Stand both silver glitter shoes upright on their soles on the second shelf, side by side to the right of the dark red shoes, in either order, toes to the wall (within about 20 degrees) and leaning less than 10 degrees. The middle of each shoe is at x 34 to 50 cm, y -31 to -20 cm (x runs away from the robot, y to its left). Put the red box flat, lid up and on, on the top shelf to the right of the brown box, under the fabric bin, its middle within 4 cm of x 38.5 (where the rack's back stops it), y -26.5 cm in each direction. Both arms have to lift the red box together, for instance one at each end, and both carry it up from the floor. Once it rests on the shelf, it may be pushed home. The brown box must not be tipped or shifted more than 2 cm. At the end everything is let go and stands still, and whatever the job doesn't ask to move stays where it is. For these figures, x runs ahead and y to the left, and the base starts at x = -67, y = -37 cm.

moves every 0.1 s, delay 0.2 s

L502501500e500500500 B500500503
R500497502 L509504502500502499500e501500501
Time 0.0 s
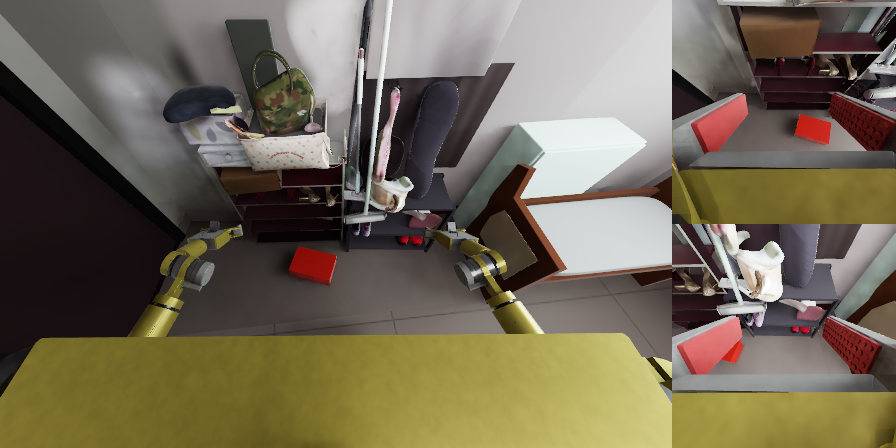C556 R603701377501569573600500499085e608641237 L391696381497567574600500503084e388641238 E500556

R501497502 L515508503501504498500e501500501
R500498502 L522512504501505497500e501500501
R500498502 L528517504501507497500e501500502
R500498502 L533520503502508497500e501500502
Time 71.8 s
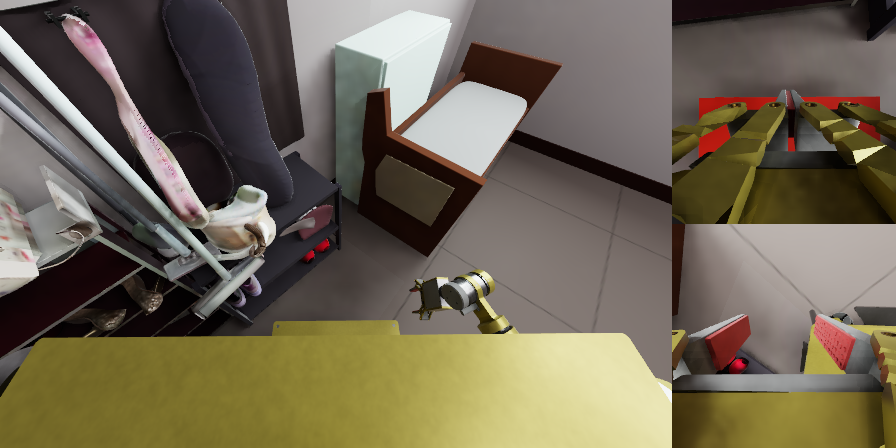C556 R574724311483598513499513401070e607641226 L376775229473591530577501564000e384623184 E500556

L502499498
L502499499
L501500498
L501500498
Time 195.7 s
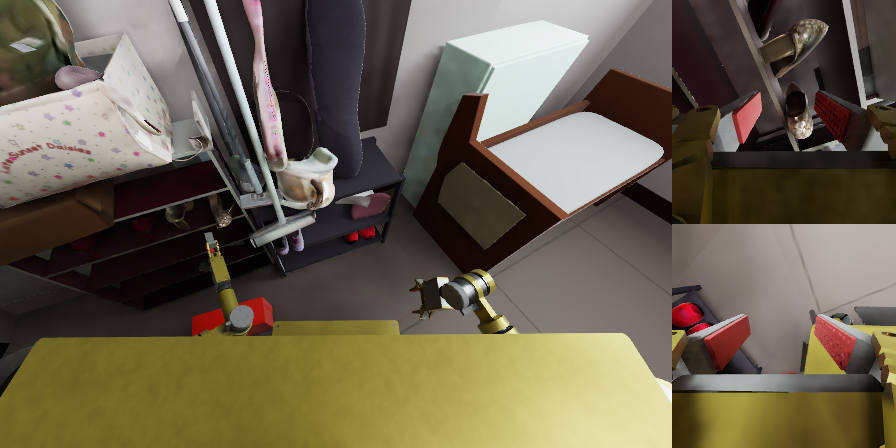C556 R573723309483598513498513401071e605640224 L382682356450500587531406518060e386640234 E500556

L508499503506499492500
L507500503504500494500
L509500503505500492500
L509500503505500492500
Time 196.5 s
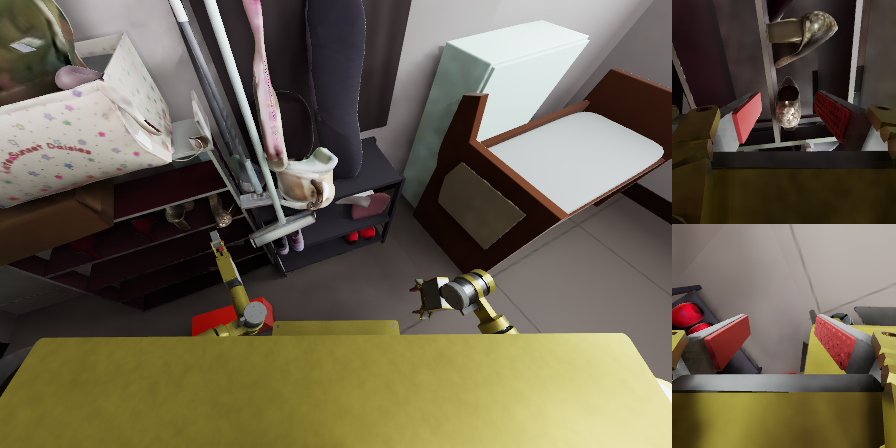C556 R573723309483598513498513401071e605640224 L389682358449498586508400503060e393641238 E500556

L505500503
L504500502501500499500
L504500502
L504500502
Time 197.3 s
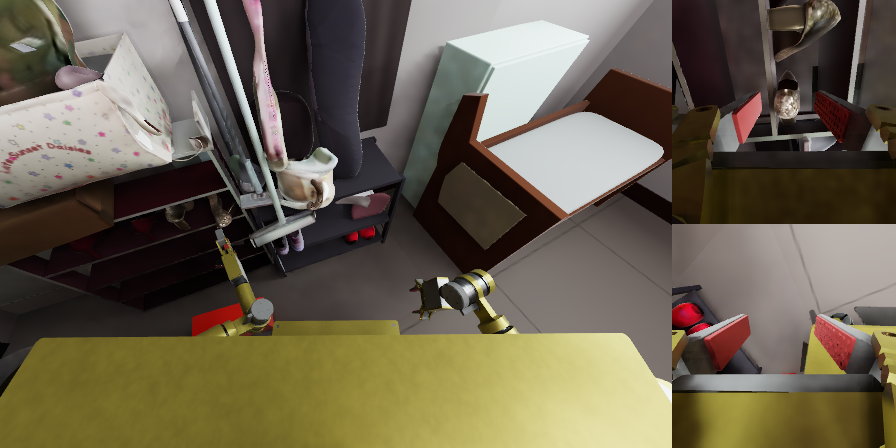C556 R573723309483598513498513401071e605640224 L392683360449498586506400501060e396641241 E500556

L502500501
L502500501500500499500
L502500501
L502500501e500500507
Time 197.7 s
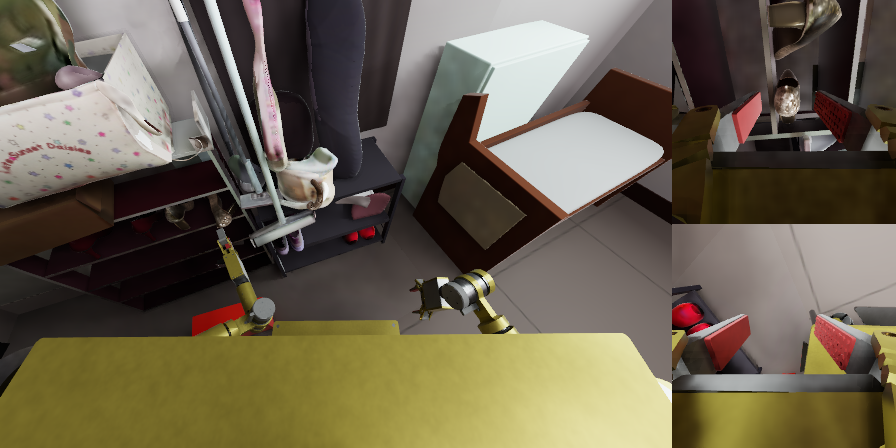C556 R573723309483598513498513401071e605640224 L393683361449498586506400501060e397641242 E500556

L502500501e500500508
L503500502501500499500
L502500502
L502500502
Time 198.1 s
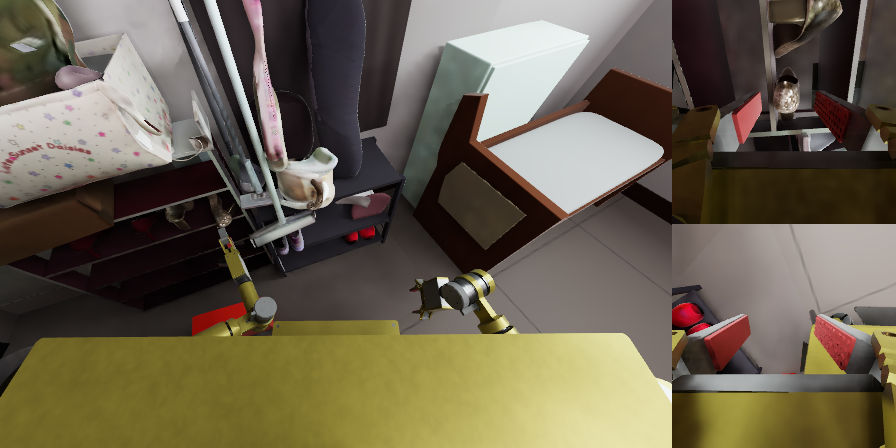C556 R573723309483598513498513401071e605640224 L394682361449498586504400500060e397641243 E500556

L502501501
L502500501
hold
hold
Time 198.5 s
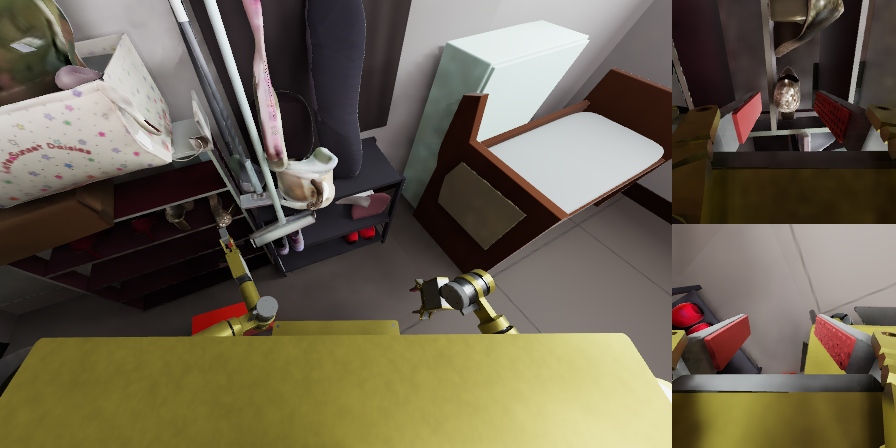C556 R573723309483598513498513401071e605640224 L395683362449498586504400500060e398641244 E500556

hold
hold
L498500506500499500518
L496500511500499500518
L496499513501499500514
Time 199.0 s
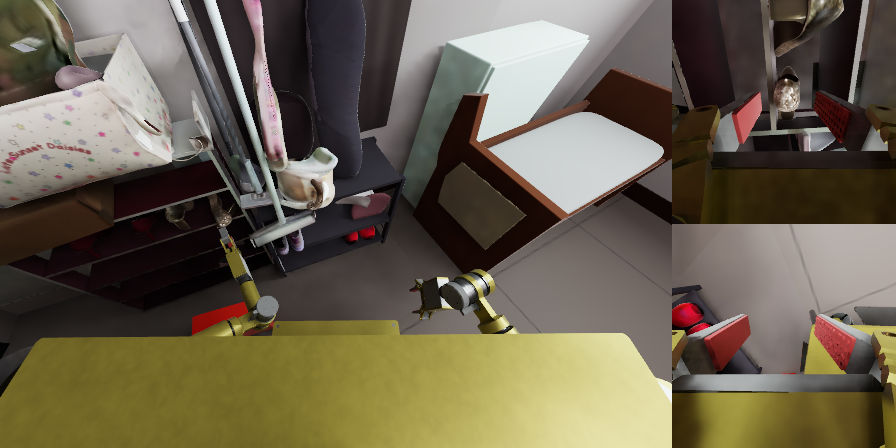C556 R573723309483598513498513401071e605640224 L395682363449498586504400500063e398640245 E500556

L496499513501499500505
L497499513
L496499511
L495499510
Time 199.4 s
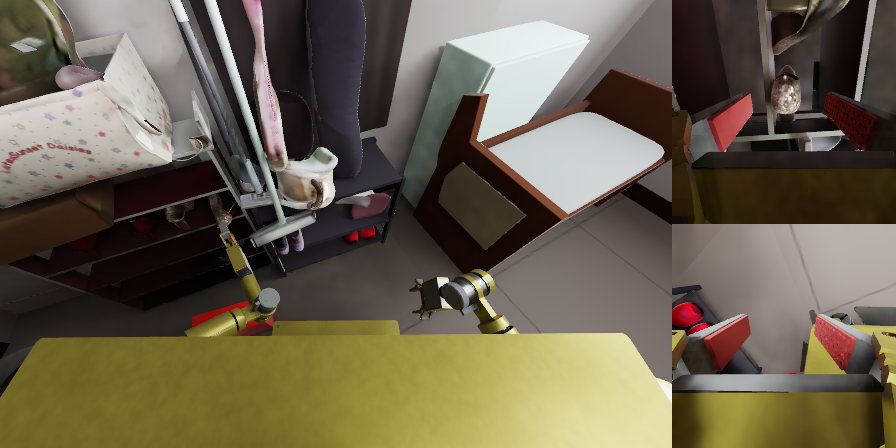C556 R573723309483598513498513401071e605640224 L393682368448497585504400499077e400640250 E500556

L496500509
L497500508
L497500507e495498510
L498499504e495498508
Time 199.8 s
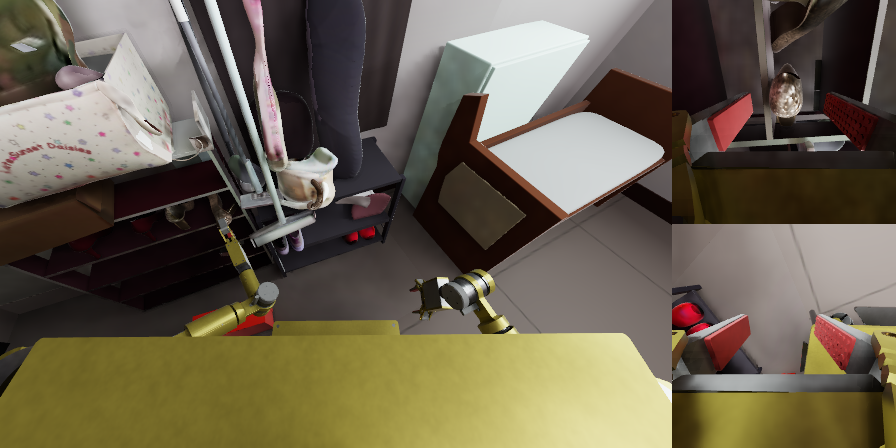C556 R573723309483598513498513401071e605640224 L392682372448497585504400499077e399639253 E500556

L499499504
L497500505
L497500505
L497500504
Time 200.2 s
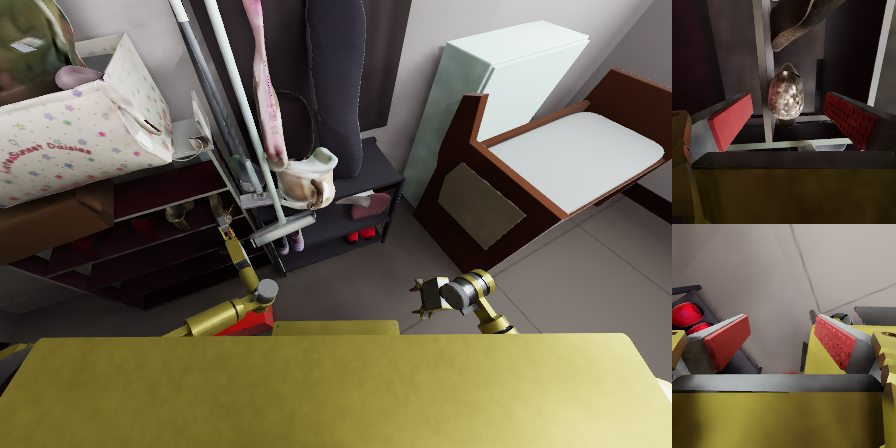C556 R573723309483598513498513401071e605640224 L391682374448497585504400499077e399638256 E500556

L497500504
L498500503
L498500503
L498500503
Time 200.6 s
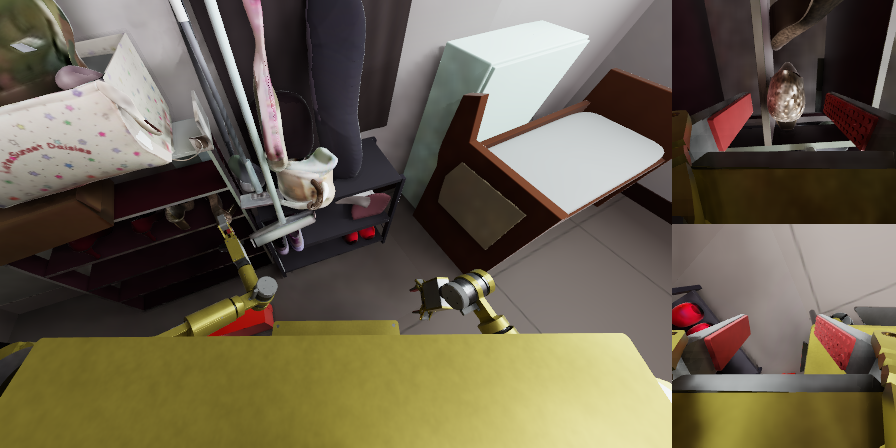C556 R573723309483598513498513401071e605640224 L390682376448497585504400499077e399638257 E500556

L499500502
L498500502
L498500502e496499506
L499500502e496498506
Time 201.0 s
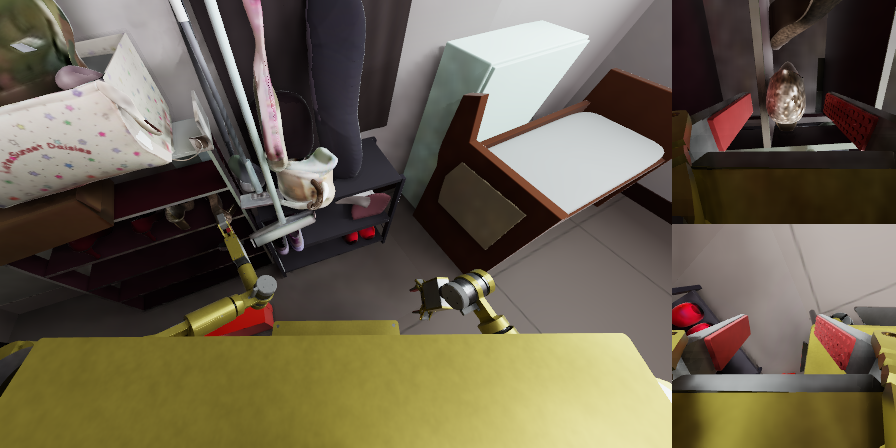C556 R573723309483598513498513401071e605640224 L390682377448497585504400499077e398638258 E500556

L500500503
L499500502
L498500502
L498500502
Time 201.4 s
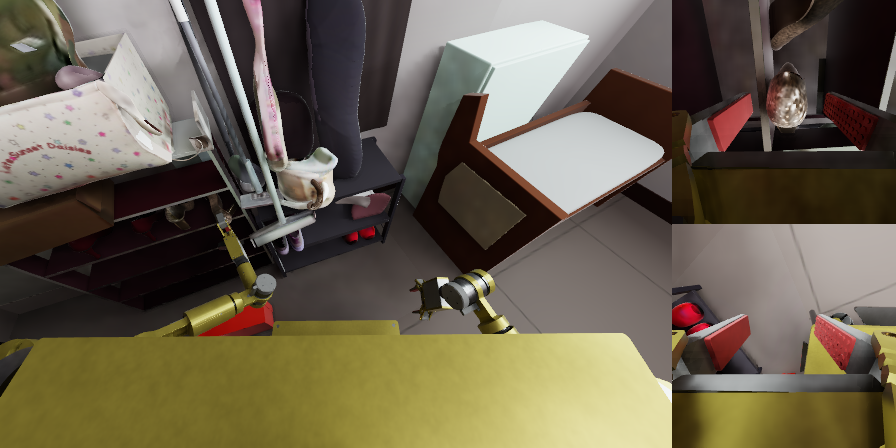C556 R573723309483598513498513401071e605640224 L389682378448497585504400499077e397637260 E500556

L499500502
L499500502
L499500502
L499500502
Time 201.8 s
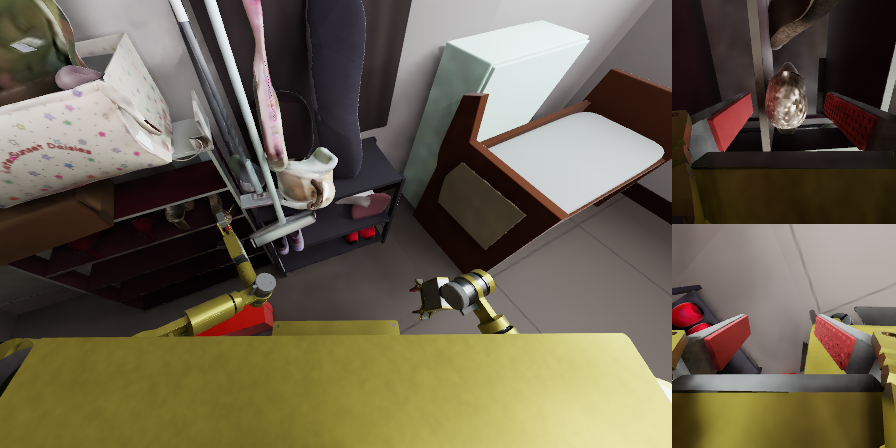C556 R573723309483598513498513401071e605640224 L388681378448497585504400499077e397637260 E500556

hold
hold
hold
hold
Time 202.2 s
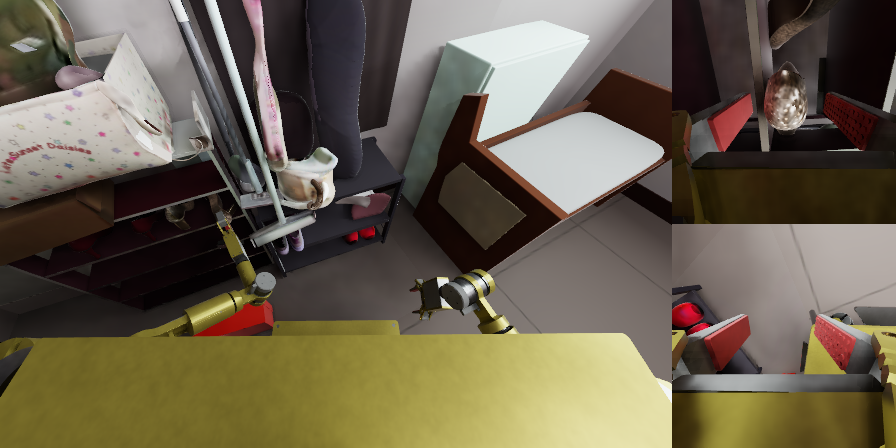C556 R573723309483598513498513401071e605640224 L388681379448497585504400499077e397637261 E500556

L500500501500500500460
L500501502500500500460
L500501503500500500460
L500500503500500500460
L500499502500500500460
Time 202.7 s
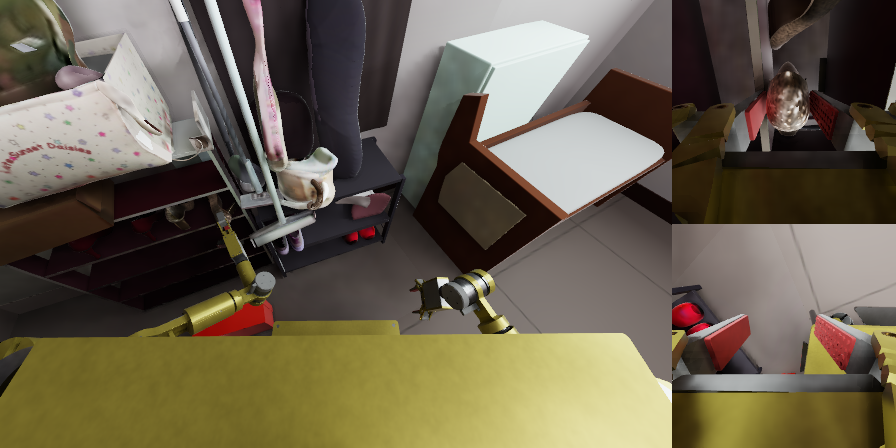C556 R573723309483598513498513401071e605640224 L388682379448497585504400499045e397637261 E500556

L500500501500500500460
L501500500500500500460
hold
hold
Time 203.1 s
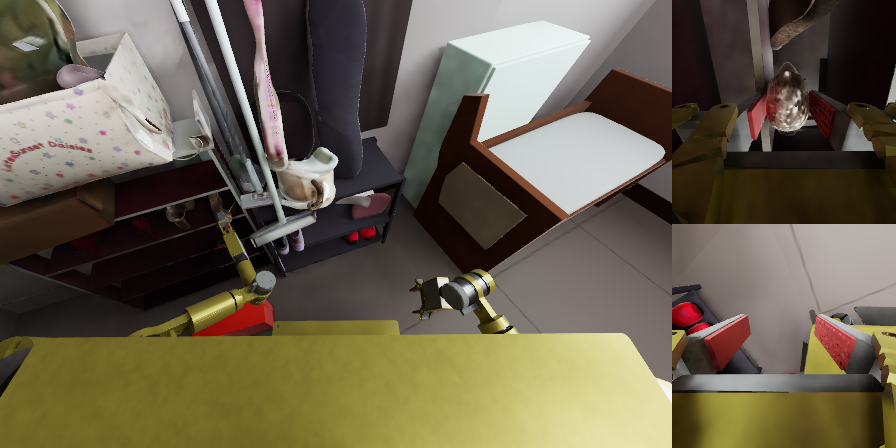C556 R573723309483598513498513401071e605640224 L388682380448497585504400499045e396637260 E500556

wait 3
L500495498498501501490
L500489496497501501490
L499490495498501501490
L496492495494504504490
L493492494489506506490
L493493495492504504490
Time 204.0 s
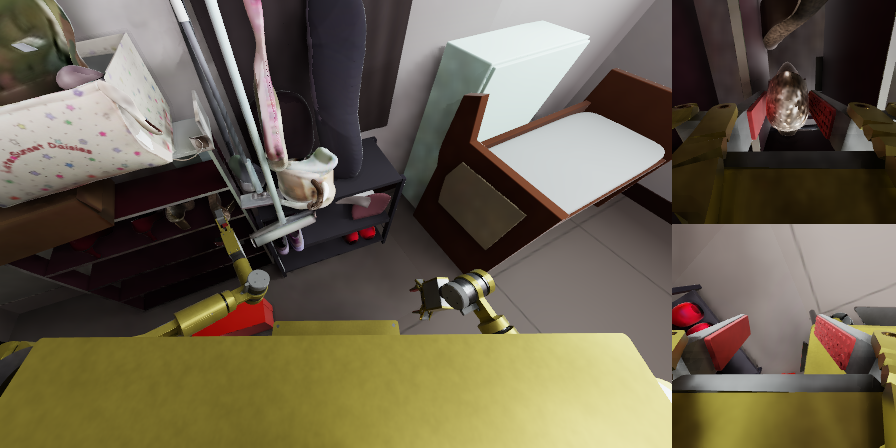C556 R573723309483598513497513401071e605640224 L388677379451501587508400506046e389637256 E500556

L494493495492505504490
L493492495489507507490
L493493496493504505490
L493494495492504504490
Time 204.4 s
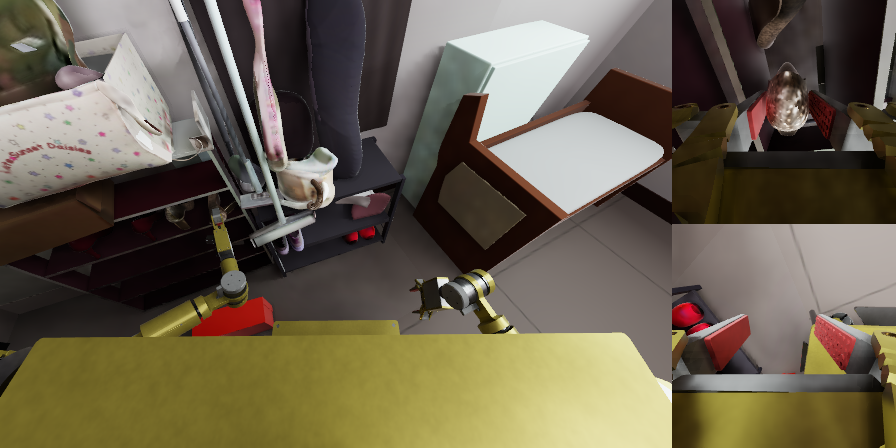C556 R573723309483598513498513401071e605640224 L384673377458512590518404521046e373635249 E500556

L493492495489506506490
L493493496492505504490
L493493496492505504490
L492491495489506507490
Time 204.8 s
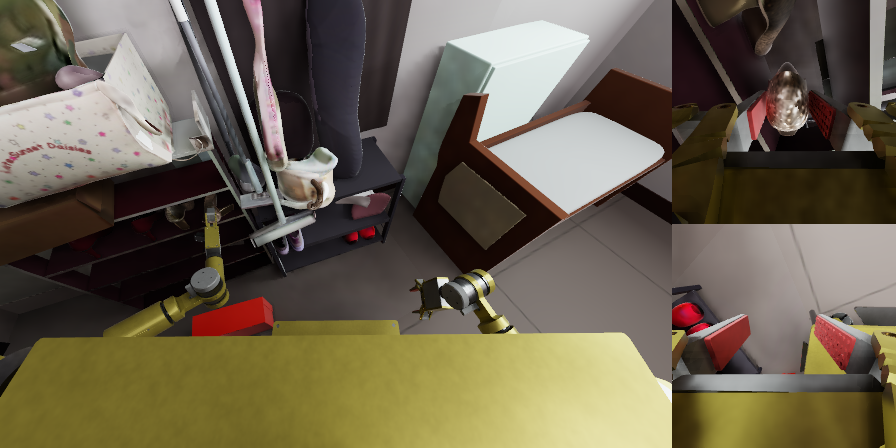C556 R573723309483598513498513401071e605640224 L382671375463521591525408531046e362631247 E500556

L494493497492504505490
L494493497492505505490
L493492496488507508490
L492491497488507510490
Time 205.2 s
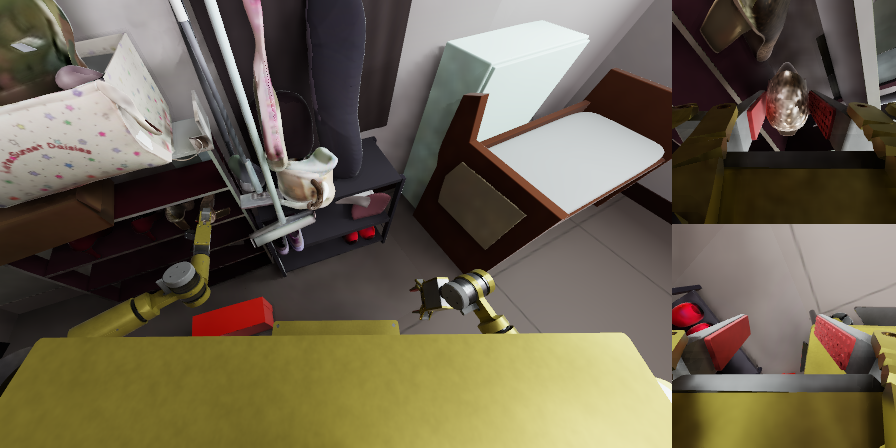C556 R573723309483598513498513401071e605640224 L380669373469532589536417543046e351625248 E500556

L493492498489508510490
L494493500489508511490e477472523
L495495501490507512490e483474525
L496495504491507513490
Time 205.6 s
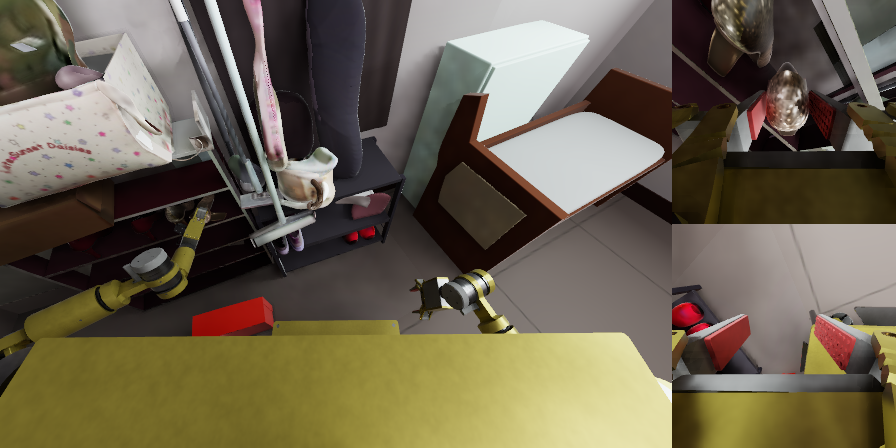C556 R573723309483598513498513401071e605640224 L376666371472544585554433552046e341615254 E500556

L497497504491507513490
L497498504491507512490
L498498504491507513490
L498498505491507513490
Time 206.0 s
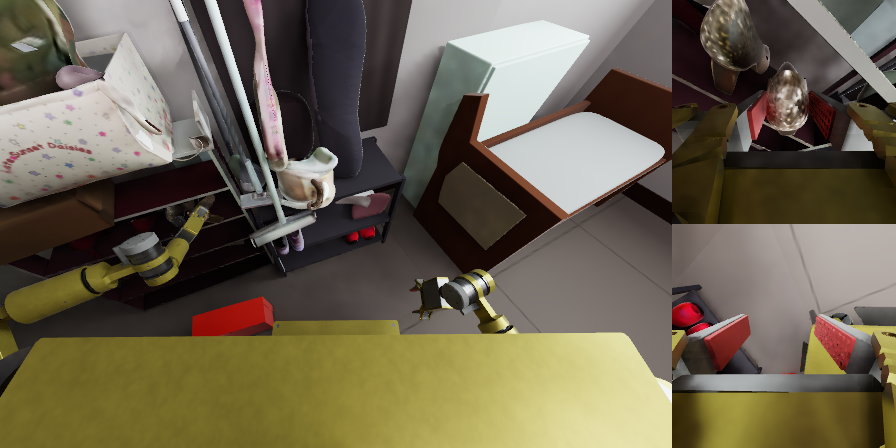C556 R573723309483598513498513401071e605640224 L376665373472552581573456553046e337606264 E500556

L498498505491507513490
L498498505492507513490e503498508
L498498505492507512490e504502505
L498500503491507512490
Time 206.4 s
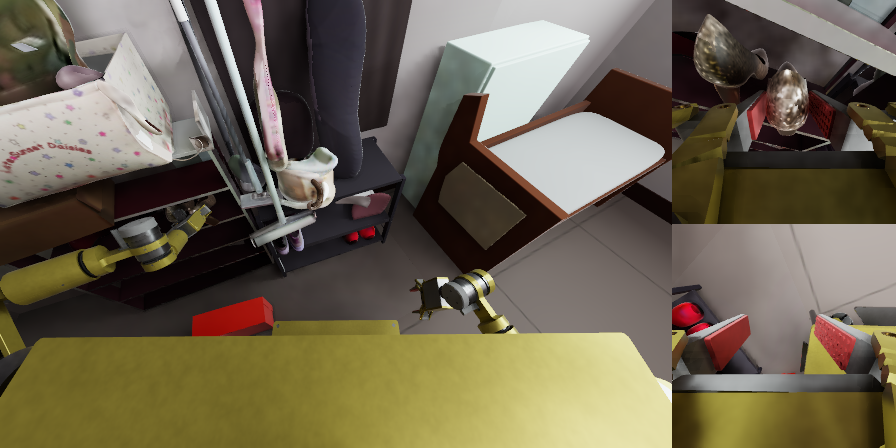C556 R573723309483598513498513401071e605640224 L374665374470558576585481549046e337602270 E500556

L498499504492506512490
L499498504496504507490
L500499503e504510494
L499501503499500501490e505514491
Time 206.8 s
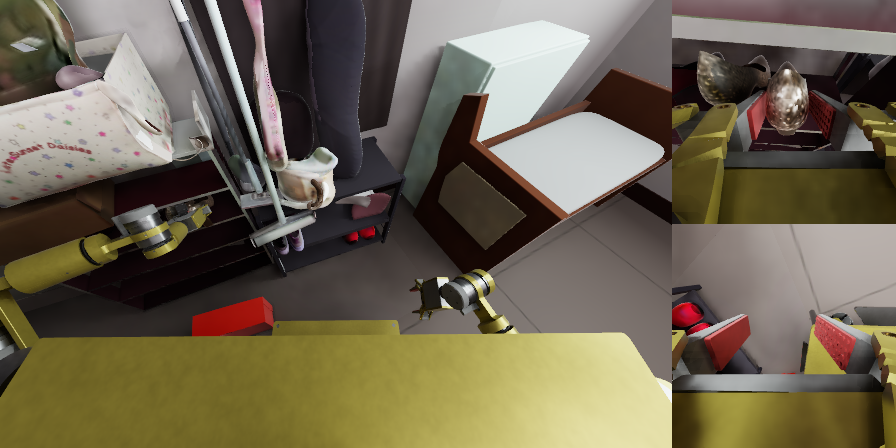C556 R573723309483598513498513401071e605640224 L374665376467560573590496544046e338602272 E500556

L499502502
L500501502
L499500502500501501490
L499500502
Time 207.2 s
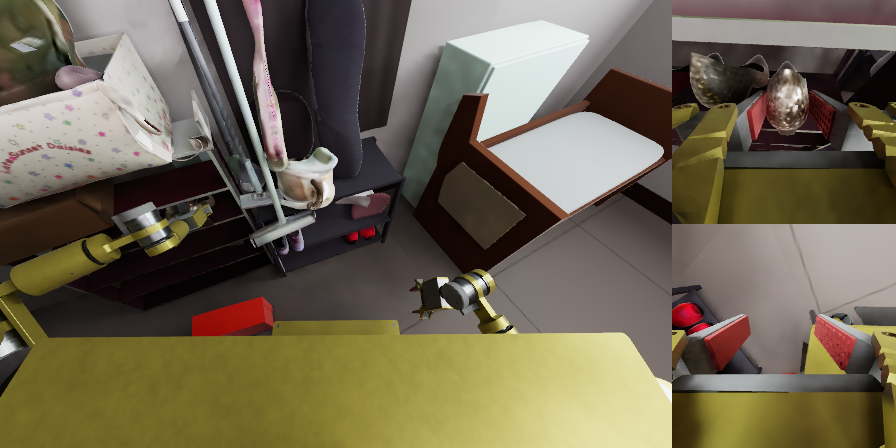C556 R573723309483598513498513401071e605640224 L374665376467561572590498543046e340604271 E500556

L499501502e504508496
L499501502499500501490e505510495
L500501502
L500501503
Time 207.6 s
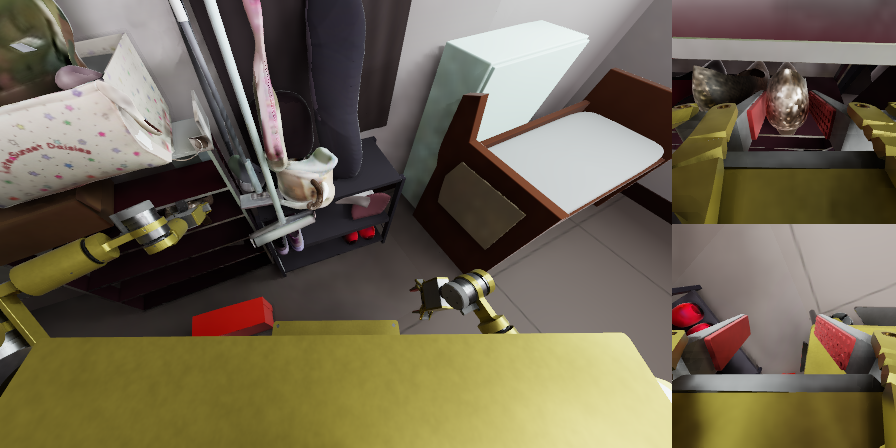C556 R573723309483598513498513401071e605640224 L373665378467561572590499543046e340605271 E500556

L499501502
L499500502499501501490
L499500502
L500500502e505509494
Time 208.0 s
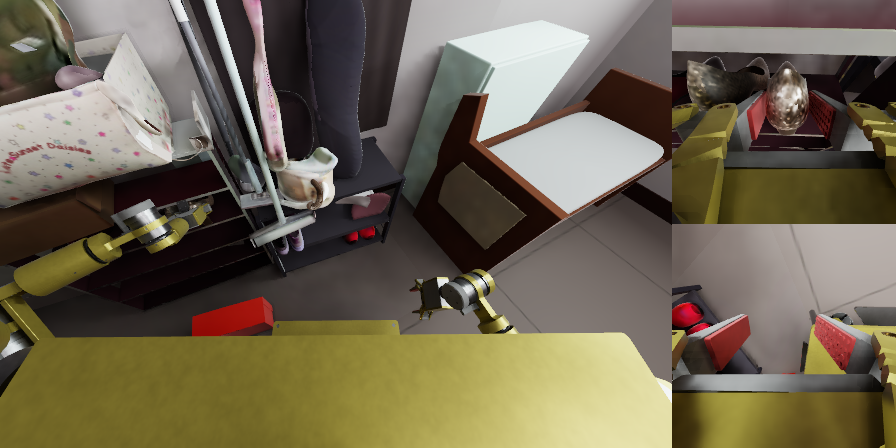C556 R573723309483598513498513401071e605640224 L372665378467561572591500542046e341607270 E500556

Le505510493
hold
hold
hold
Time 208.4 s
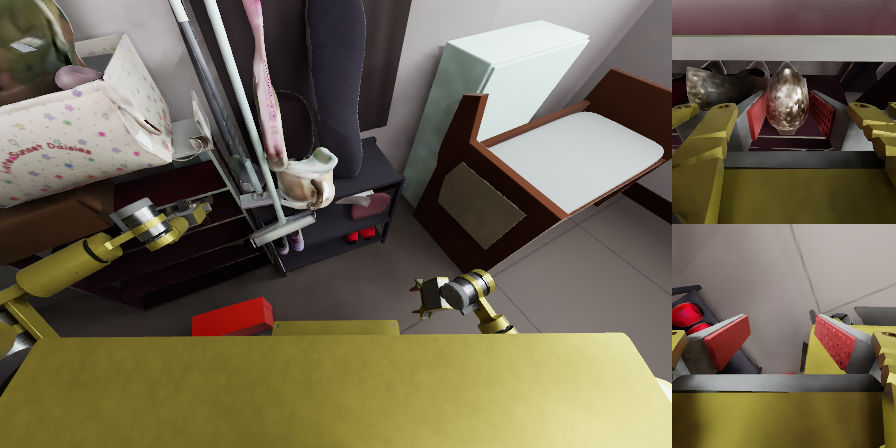C556 R573723309483598513498513401071e605640224 L372665379466561571591501542046e342608269 E500556

hold
L499501502
L498501503
L499500503
L499500503
L499500503e505509494
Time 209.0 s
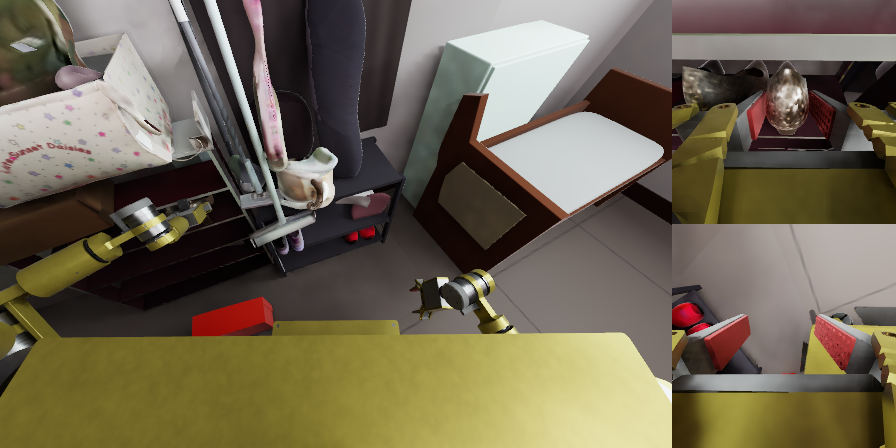C556 R573723309483598513498513401071e605640224 L372665380466561572591501542046e342609269 E500556

L499501502e506511493
L499503501
L499502502
L499501502
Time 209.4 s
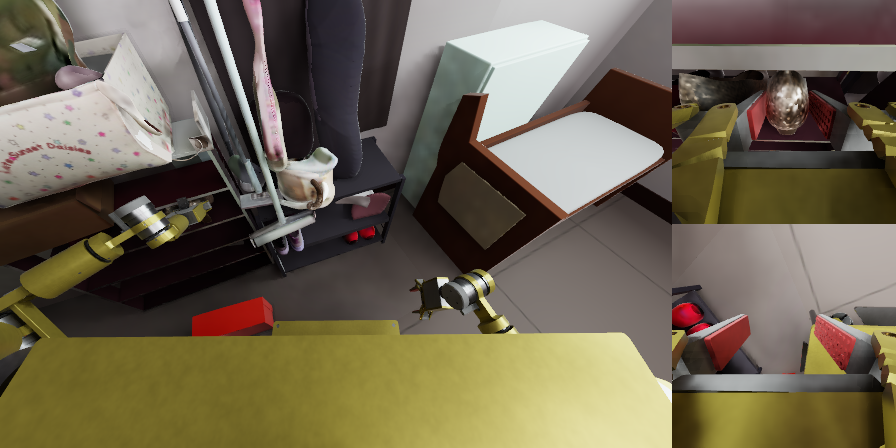C556 R573723309483598513498513401071e605640224 L371665381467561572591501542046e343610268 E500556

L499501502e505508495
Le506510493
L500503499
L500503500
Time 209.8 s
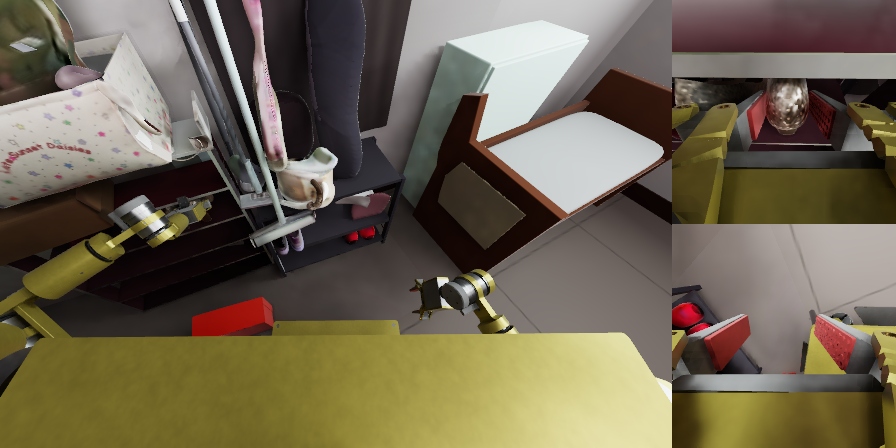C556 R573723309483598513498513401071e605640224 L371666382466561572591501542046e344612267 E500556

L499503500
L500502500
L500502500e507510493
L500503500e508511492
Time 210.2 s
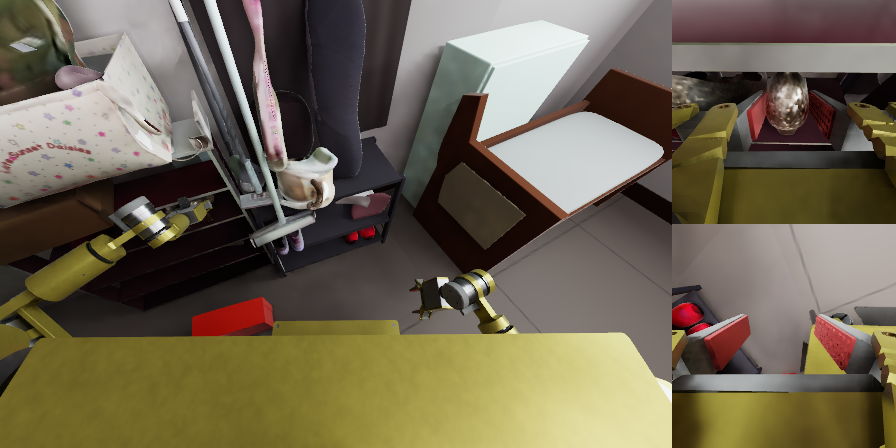C556 R573723309483598513498513401071e605640224 L371666382467561572591501542046e345613266 E500556

L500504499
hold
hold
hold
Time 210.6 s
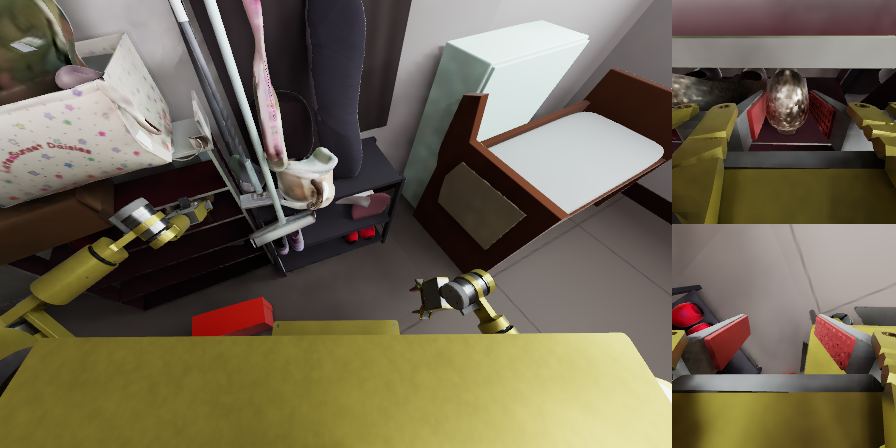C556 R573723309483598513498513401071e605640224 L371666382467561572591501541046e347615265 E500556

hold
L500501500500500500519
L500500500500500500519
L500500500500500500518
L500500500500500500507
